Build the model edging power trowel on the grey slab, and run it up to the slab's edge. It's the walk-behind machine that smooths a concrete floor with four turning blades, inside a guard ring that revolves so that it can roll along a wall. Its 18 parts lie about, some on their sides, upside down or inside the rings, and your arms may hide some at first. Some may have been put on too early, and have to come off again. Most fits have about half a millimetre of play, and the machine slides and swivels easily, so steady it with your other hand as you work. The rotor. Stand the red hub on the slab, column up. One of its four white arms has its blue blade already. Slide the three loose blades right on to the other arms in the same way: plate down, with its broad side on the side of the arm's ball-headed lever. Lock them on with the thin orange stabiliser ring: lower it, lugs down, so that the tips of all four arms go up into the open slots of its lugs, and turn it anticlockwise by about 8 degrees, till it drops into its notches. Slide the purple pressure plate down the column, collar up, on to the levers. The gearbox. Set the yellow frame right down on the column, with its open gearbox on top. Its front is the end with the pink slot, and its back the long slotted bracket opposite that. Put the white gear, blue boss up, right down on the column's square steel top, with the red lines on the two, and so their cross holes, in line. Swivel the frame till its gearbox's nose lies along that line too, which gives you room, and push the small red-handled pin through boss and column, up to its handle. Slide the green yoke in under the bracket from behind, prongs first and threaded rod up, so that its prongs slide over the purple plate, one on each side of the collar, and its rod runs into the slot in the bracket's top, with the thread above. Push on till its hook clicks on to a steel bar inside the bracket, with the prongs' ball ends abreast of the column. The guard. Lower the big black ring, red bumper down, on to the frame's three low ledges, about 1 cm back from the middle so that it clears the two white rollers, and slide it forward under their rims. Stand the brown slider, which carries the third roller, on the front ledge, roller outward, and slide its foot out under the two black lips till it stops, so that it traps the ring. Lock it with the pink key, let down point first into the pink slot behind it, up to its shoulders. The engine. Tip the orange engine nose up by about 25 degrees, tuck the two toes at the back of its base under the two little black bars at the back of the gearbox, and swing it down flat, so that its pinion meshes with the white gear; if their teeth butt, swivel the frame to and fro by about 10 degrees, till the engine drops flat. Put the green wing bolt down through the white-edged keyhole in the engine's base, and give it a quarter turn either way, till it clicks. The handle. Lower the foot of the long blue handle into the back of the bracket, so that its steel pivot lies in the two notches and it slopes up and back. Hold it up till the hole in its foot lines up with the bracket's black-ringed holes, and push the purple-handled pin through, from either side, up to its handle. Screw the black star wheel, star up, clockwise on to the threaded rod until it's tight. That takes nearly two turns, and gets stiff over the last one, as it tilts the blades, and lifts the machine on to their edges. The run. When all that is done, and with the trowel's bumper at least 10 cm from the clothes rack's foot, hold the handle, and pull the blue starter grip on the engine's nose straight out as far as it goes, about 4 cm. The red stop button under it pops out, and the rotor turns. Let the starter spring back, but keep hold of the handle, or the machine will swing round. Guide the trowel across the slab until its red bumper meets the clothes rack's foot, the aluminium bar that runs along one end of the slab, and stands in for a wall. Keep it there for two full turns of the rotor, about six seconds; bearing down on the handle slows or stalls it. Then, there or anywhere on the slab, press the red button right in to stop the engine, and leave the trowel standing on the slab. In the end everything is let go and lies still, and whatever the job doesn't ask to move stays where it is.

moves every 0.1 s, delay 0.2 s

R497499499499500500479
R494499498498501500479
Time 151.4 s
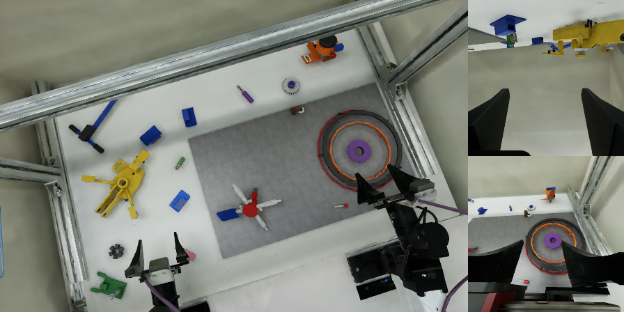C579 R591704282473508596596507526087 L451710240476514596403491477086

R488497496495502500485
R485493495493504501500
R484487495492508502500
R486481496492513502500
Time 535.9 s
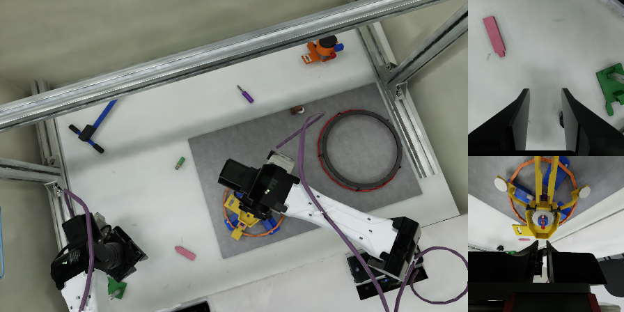C579 R512706256500600498588499452017 L436719223505600498432502427039

L457513484503488507500
L458513482502487507500
L460513481502487506500
L464511482501487506500
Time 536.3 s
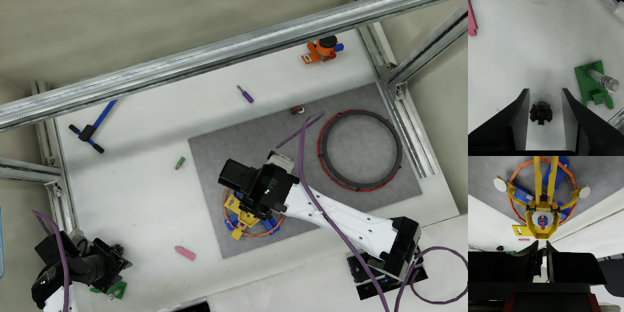C579 R512706256500600498588499452017 L425722217502600501443502418039

L469510485501489506500
L473510487500491505500
L477510489499492504500
L479509491499494504500
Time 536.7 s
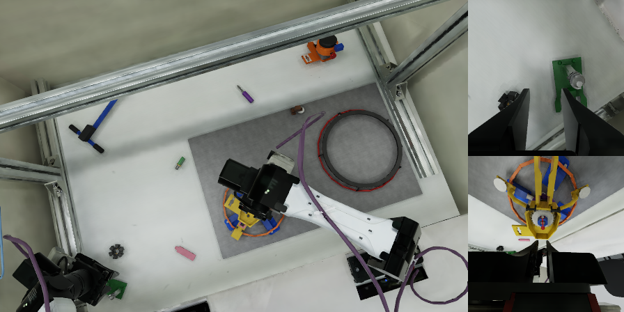C579 R512706256500600498588499452017 L417724211500600503455502411039

L482509493499495503500
L484509494499495503500
L484509493499495503500
L485509493499495502500
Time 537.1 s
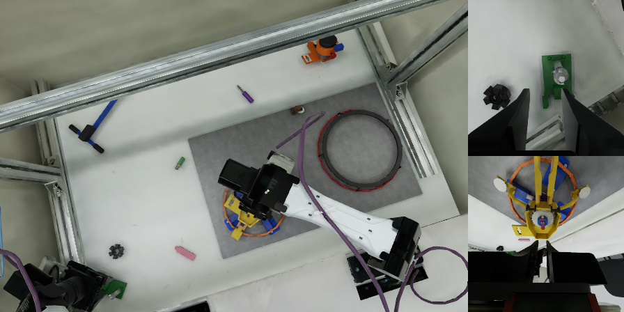C579 R512706256500600498588499452017 L414724208498600503461502408039

L485509493498495502500
L486509494498496502500
L487509497498497502500
L488509498498498502500
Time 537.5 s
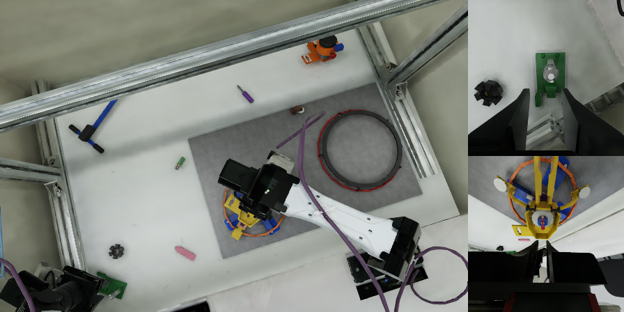C579 R512706256500600498588499452017 L412724205498600503465502406039

L489509499
L489508500
L490509500
L490508500
L491507500
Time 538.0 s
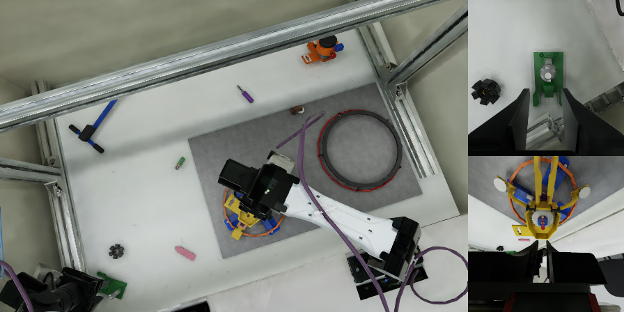C579 R512706256500600498588499452017 L412724205497600503466502406039

L493504500
L495501500
L498500500
hold
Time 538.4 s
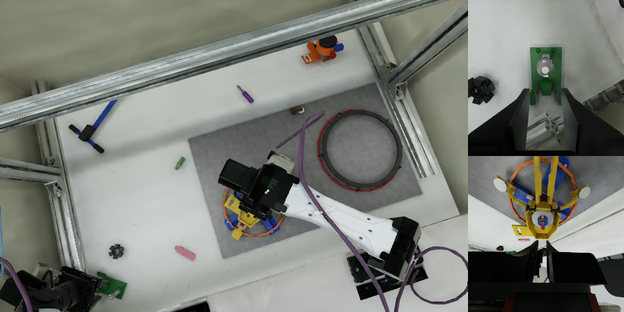C579 R512706256500600498588499452017 L410726205496600501466500406039

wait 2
L501507500
L501512500
L501513500
L501514500
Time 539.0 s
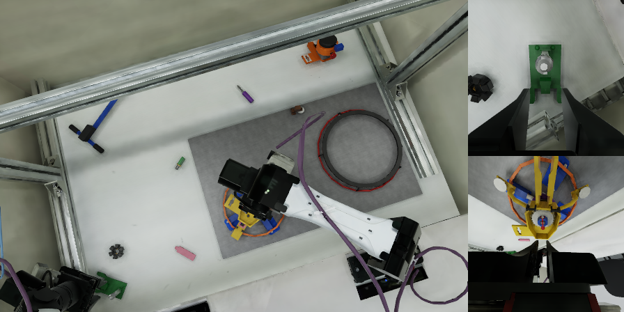C579 R512706256500600498588499452017 L409727205495600501466500406039

L499512501
L499512501
L500511501
L500510501
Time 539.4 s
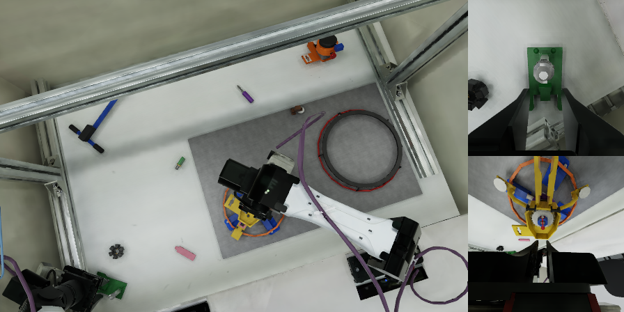C579 R512706256500600498588499452017 L409731205496600501466500406039

L500509500
L500510500
L500508500
L500506501
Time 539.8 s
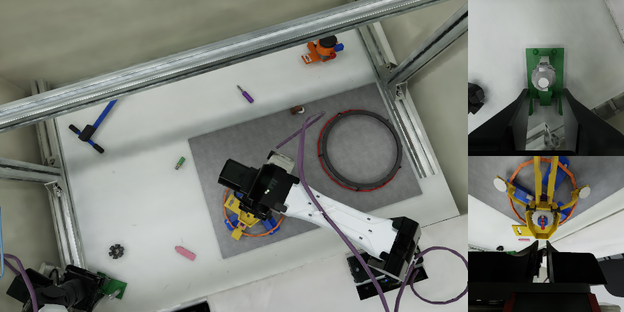C579 R512706256500600498588499452017 L409734205496600501467500406039

L500503501
hold
L502501500
L502501500
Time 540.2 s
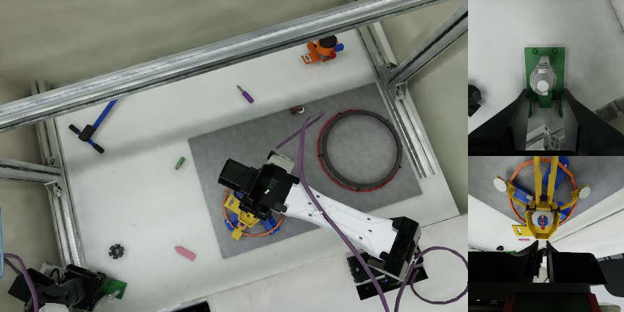C579 R512706256500600498588499452017 L409735205495600501467500406039

L502501500
hold
hold
L501500500501500500462
L501500500501500500462
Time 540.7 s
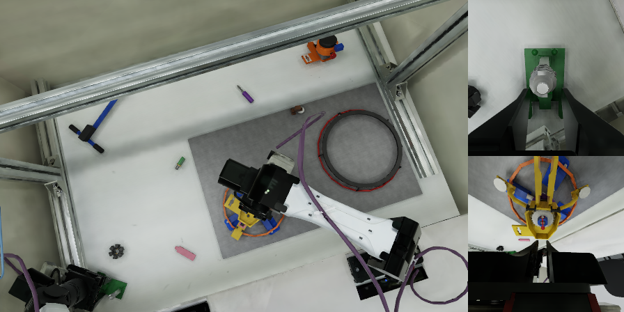C579 R512706256500600498588499452017 L409735205496600501467500406039

L500500500501500500475
L500500500500500500486
L500500500500499500486
L500500500500499500486
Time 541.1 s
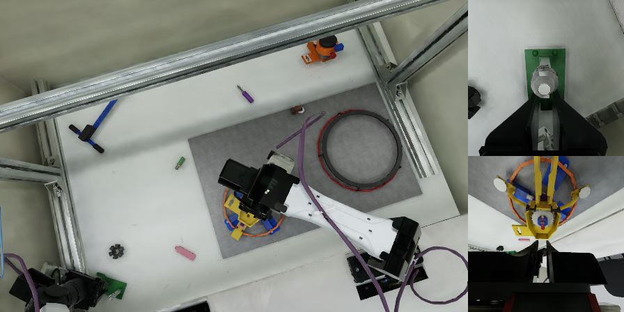C579 R512706256500600498588499452017 L409735205496600501467500406015

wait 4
R496499509504502503540 L500496500
R491498518507504506540 L500491500
R484496532512507510540 L500482500
R478494543516509513520 L500472500
R482496539514509510515 L498473501
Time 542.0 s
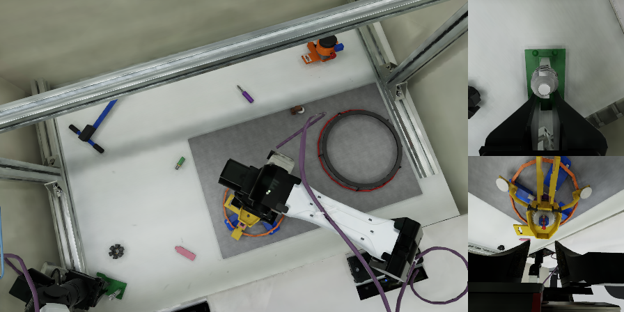C579 R511705257497600500588502452057 L409735205496600501467500406015

R481496544515510511506 L497472505502500502490
R479496547517511512500 L500475507503499501490
R482497540514510511500 L502480507503499500490
R480494545516511513500 L504483517508496500490
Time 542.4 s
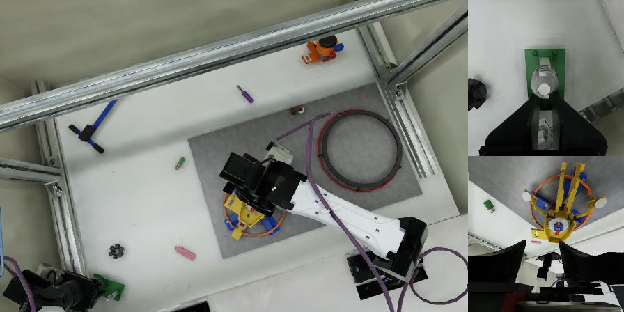C579 R506704265488599512584516448075 L409731205496600501468500405015

R478491550518512514500 L507486527512493500490
R480491543516510512500 L506488527512494500490
R478490548517511514500 L509489537516492499490
R477490550518512515500 L513490544519490498490
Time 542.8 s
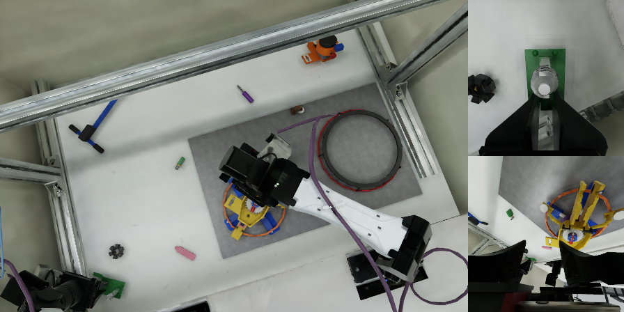C579 R502704274481595524578530445075 L411729207497600505473504404015

R481491544516511513500 L511491540517492498490
R479488548517512514500 L513489545519491497490
R477486550519512515500 L512487548520490497490
R479487546517511514500 L511488544519491497490
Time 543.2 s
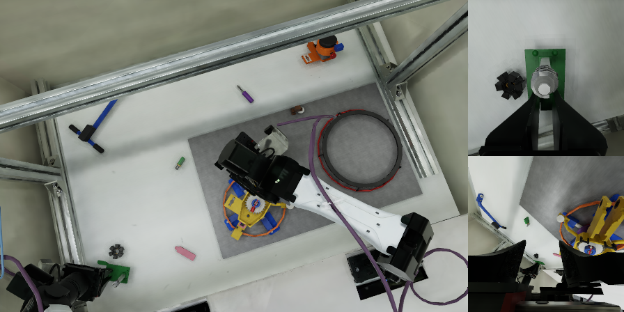C579 R498704283474589537570544444075 L414728216498599516481516403015

R480489549517512514500 L513485547520491496490
R479489551518512514500 L513483550521491495490
R480491548517511513500 L512483548520492495490
R480494549517512513500 L515480550520493493490
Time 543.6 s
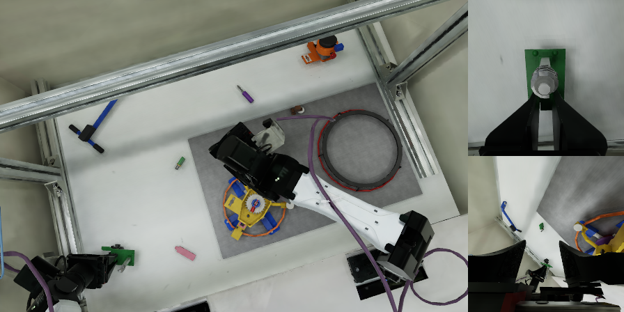C579 R493701292468580550561558446075 L417727226500596529492529405015

R480499550516512513500 L515477551521492492490
R481503549515512512500 L516476550520493492490
R481507550515512511500 L518475551520494491490
R482506549515512511500 L520473551520495491490
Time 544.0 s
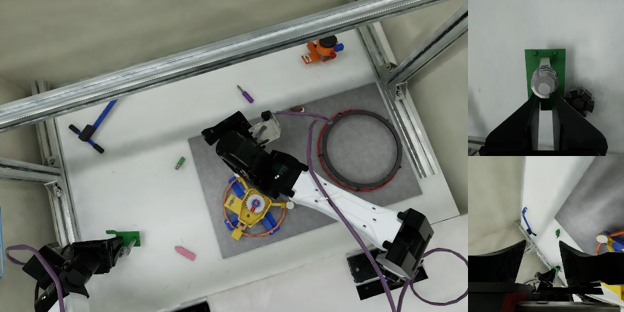C579 R488696301463568563549572451075 L422725238503591542502542409015

R481503549516512512500 L520471552521495490490
R482501548516512513500 L522471553520496490490
R483498548516512513500 L522469553520497490490
R483495548516512514500 L523469553519498490490
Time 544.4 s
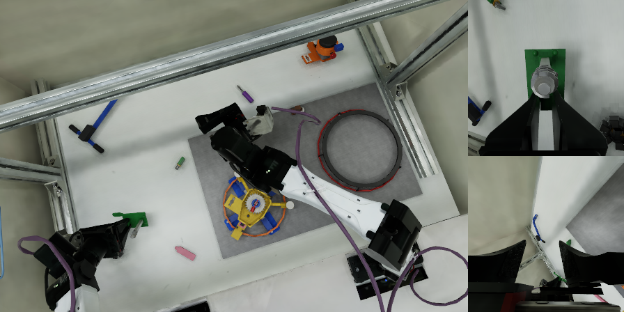C579 R483697311462557573539581456075 L427721250507584554512553416015

R487494540513510512500 L517474542516499492490
R488490537512509511500 L517476542515500492490
R489486534512508511500 L517476543514500492490
R488485535512509512500 L521474549515501492490
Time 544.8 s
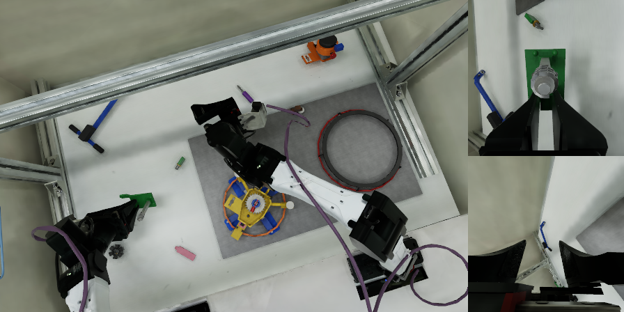C579 R480699319464548580531587462075 L433715262511576565519562424015

R491490531510508510500 L518475542514501494490
R494495526508506507500 L515471545515501496490
R497497521506505505500 L514468549516501498490
R498495518505504505500 L517466555516501498490
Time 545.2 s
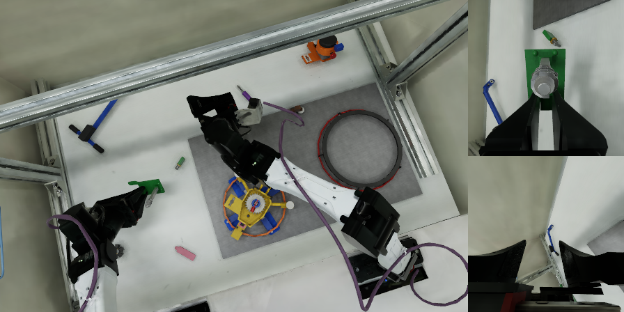C579 R477697323464539585523592467075 L439714271515571569525565428015

R498496517505504504500 L513469547515501500490
R498497516504504504500 L511469548515499501490
R498498516504504503500 L509469550515498503490
R499499514504503503500 L513469556516498503490
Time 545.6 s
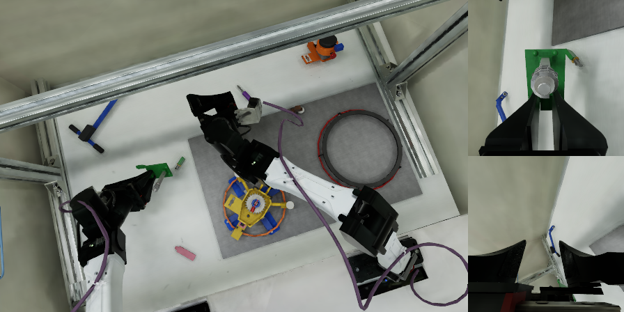C579 R476696324464538586522592468075 L444711281518565574527569433015

R500501510502502502500 L510470548515499503490
R500500504 L510470548515497504490
L509470550516496505490
R498498499 L513468557517495506490
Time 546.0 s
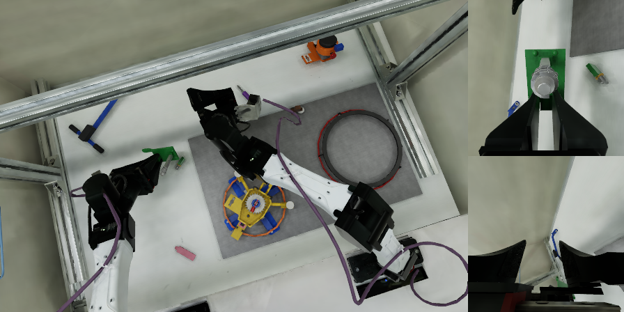C579 R476696328466534588518594470075 L448709292517560578528573438015

R499499498 L512470548516497506490
R499500498 L510470547516495506490
R499502498 L509469549518494507490
R499501498 L512468555519493508490
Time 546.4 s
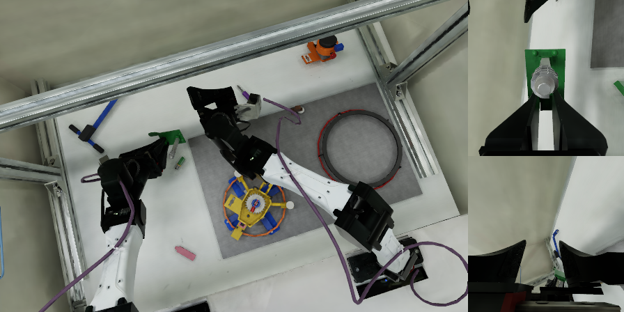C579 R476696329466533588517594471075 L453708303513555583528578444015

R499501498 L513469547517495507490
R499502498 L510469543517494507490
R499502498 L506468539516493507490
R500501498 L505468538516493507490
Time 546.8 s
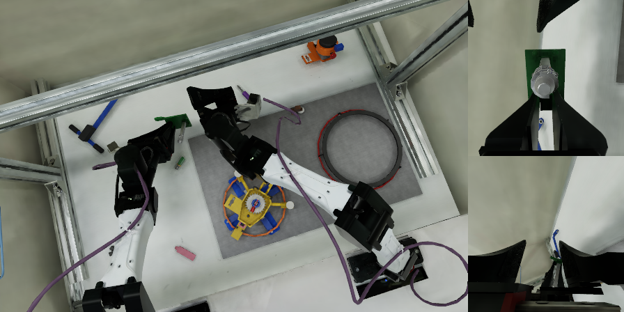C579 R476696329466533588517594471075 L457708314507549587525583451015

R500501498 L507471535515495506490
R499501498 L507472530514496505490
R500501498 L505472526513496505490
R500501498 L504471524513496504490
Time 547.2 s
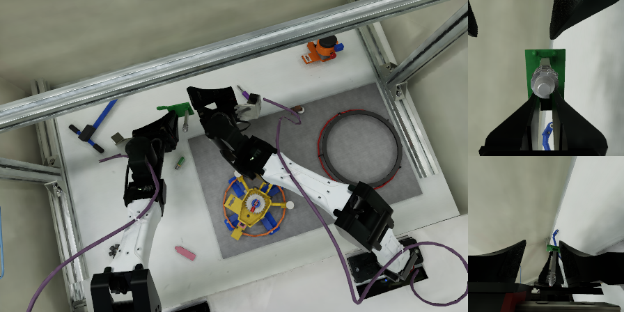C579 R476696329466533588517594471075 L458707321500544590523587457015

L505471523513497504490
L506471523512497504490
L507473522512497504490
L507473521511498504490
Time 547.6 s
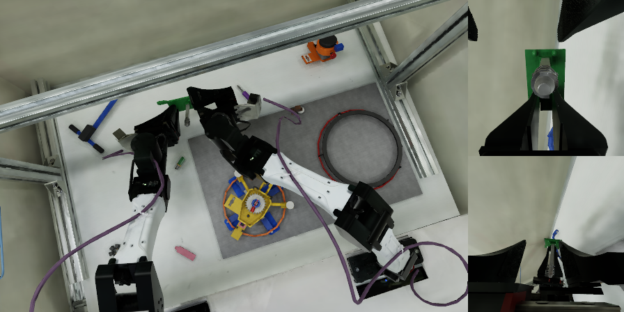C579 R476696329466534588518594471075 L458707325495541591522589461015

L507473518511499504490
L505473515510500503490
L505473513510500503490
L505473512510500502490
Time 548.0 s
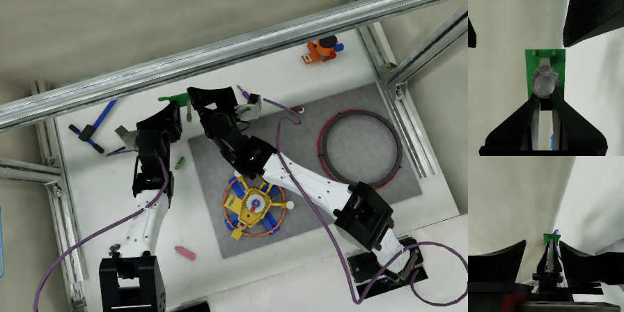C579 R477696329467534588518594471075 L459707327492539592522590463015

L505473512510500502490
L506473512510501502490
L506477510508501502490
L505484507506501502490
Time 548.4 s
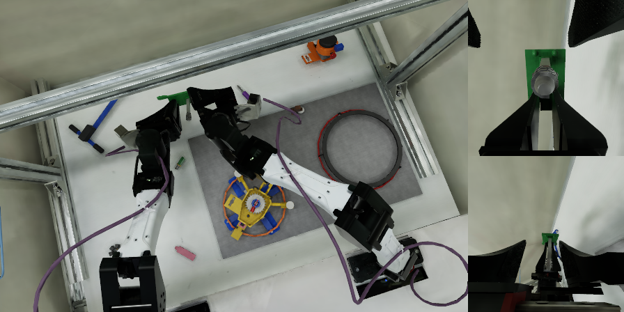C579 R476696329466534588518594471075 L459705328491537592521591465015

L502494503
hold
L499503499
L499503499
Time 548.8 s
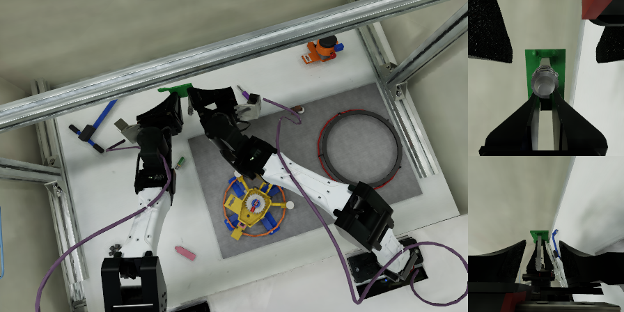C579 R476696329466534588518594471075 L460699331492530595520594472015

L499502499
L499502499
L499502499
L499502499
L499502499
L499502499
L499502499
hold
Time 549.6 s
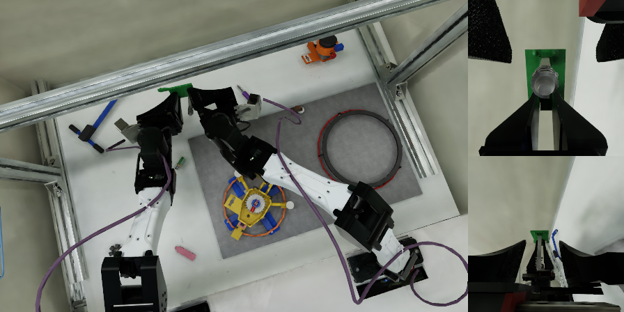C579 R476696329466534588518594470075 L460699331492530595519594472015

L500502499
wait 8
R498498503
R496497505501499500500
R494498510
R491498513
R492498514
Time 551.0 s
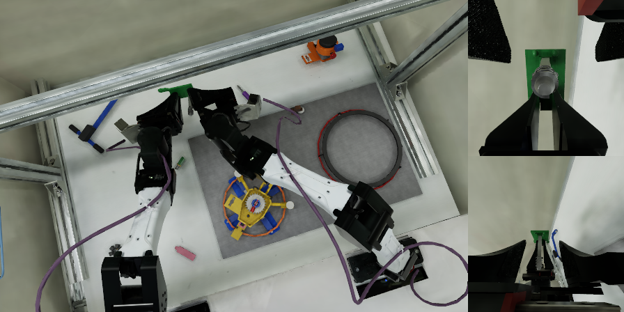C579 R476696328466534588519594471075 L460700331492531595519594471015

R493508516
R496520516
R496525518498501497500
R497523517499501497500
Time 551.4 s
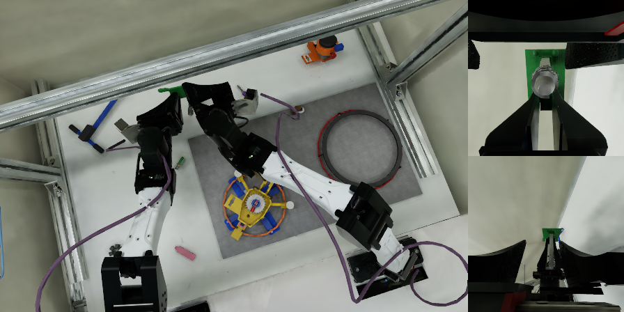C579 R474690330464531588516595473075 L460700331492531595519594471015

R497519516
R497516516
R496513515
R498514514
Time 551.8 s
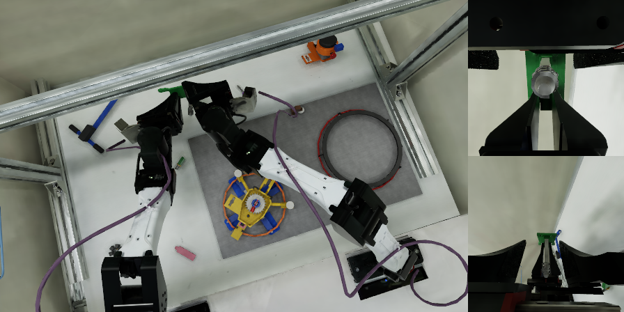C579 R473694332464532588518595473075 L460700331492531595519594471015

R499515512
R500516510
R500516509
R499515509
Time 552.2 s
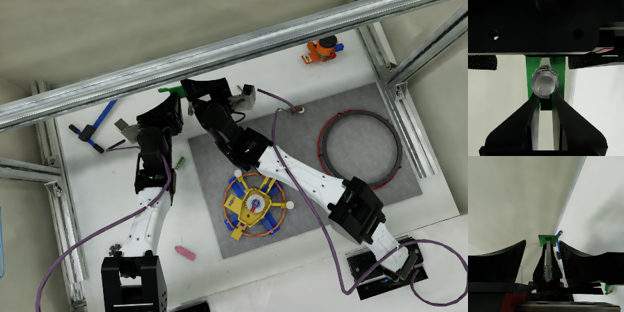C579 R473693333464531588517595473075 L460700331492531595519594471015

R499515509
R500515508
R501511506
R501503503
R499496500
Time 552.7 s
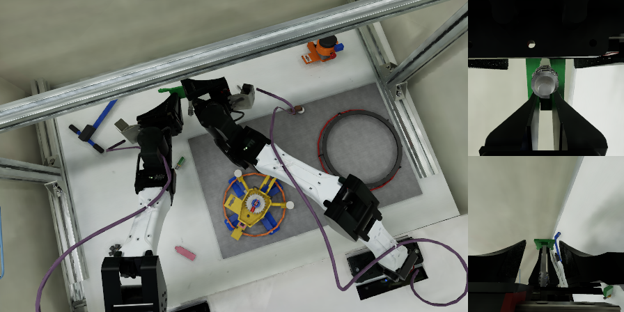C579 R473697335465533588518594472075 L460700331492531595519594471015

R498494499
R499495499
R499497498
R499497498
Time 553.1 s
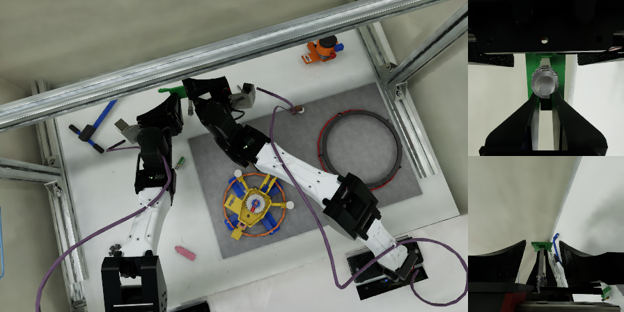C579 R473698336466533588519594472075 L460700331492531595519594471015

R499498498
R499498499
R499498499
R499498499
R499498499
R499498499
R499498499
R500498499
R500498499
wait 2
R500498500500500500460
R500498500500500500460
R500498500500500500460
R500498500500500500460
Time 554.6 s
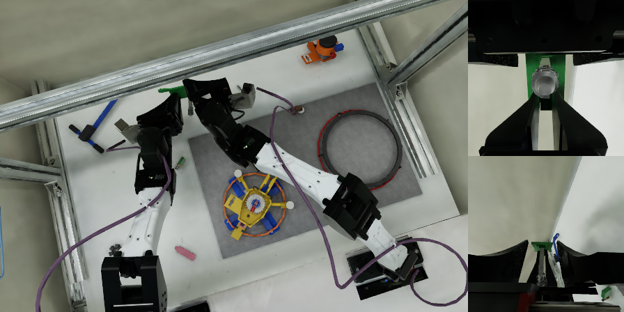C579 R473698336466533588519594472054 L460700331492531595519594471015

R500498500500500500460
R500498500500500500460
hold
hold
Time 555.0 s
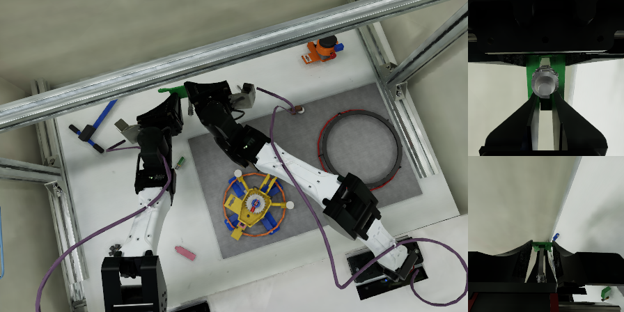C579 R473698336466533588519594472043 L460700331492531595519594471015

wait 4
L500500500500500500523
L500500500500500500523
L500500500500500500521
hold
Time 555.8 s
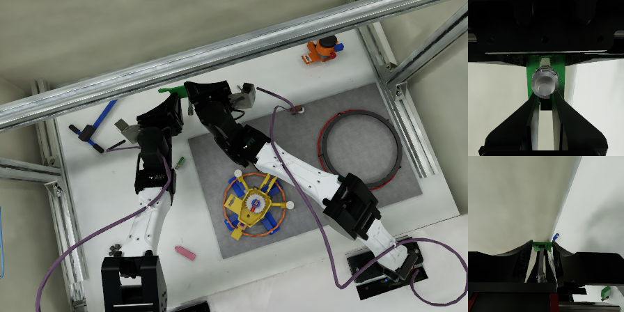C579 R473698336466533588519594472043 L460700331492531595520594471025

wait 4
L500499499
L500498495
L501497490
L502494484
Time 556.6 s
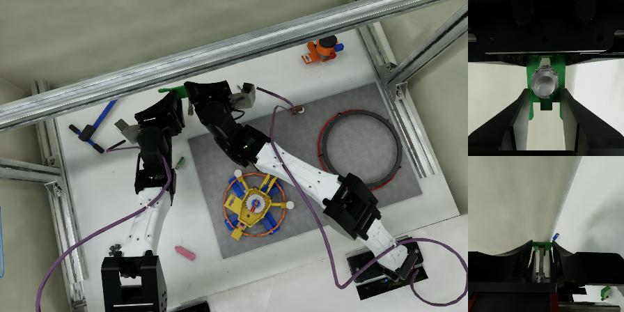C579 R473698336466534588519594472043 L460700331492531595520594471037

L502486482
R500497501 L502481482
R501497501 L503482486
R500497501 L503484490
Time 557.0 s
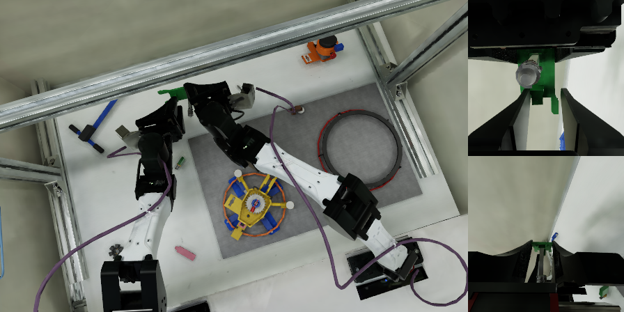C579 R473699336465534587520594471043 L460702326491533594520593469037

R501498501 L503486492
L503486491
L503485491
L503483490
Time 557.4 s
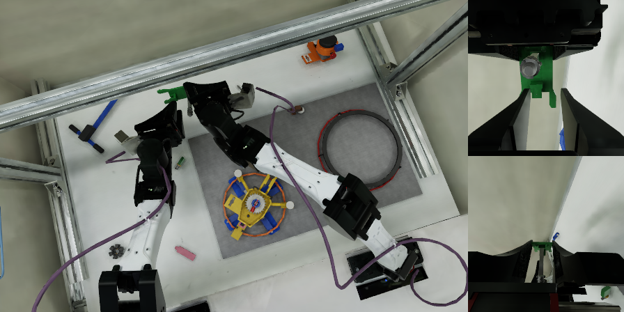C579 R472698336465533588519594472043 L460701323491534594520593469037

L503483492503500501500
L503486495
L503487498
L503490499
